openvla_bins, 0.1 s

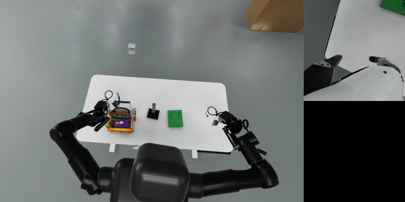R 382 127 1048, 4 55 83, -34 -78 53, 51, tips -18 108 204, -17 181 219, -32 110 174, -53 115 167, -72 125 156. L -232 4 1148, 49 30 82, -1 -94 35, 12, tips 30 118 189, 33 167 199, 39 126 148, 60 131 142, 82 134 135. Camera 1247, 1 -41 -91

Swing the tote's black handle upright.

128 128 128 128 128 128 139 128 128 128 128 128 128 128 128 128 128 128 128 128 128 128 128 134 121 141 127 127 20 128 128 128 128 128 128 128 128 128 128 128 128 128 128 128
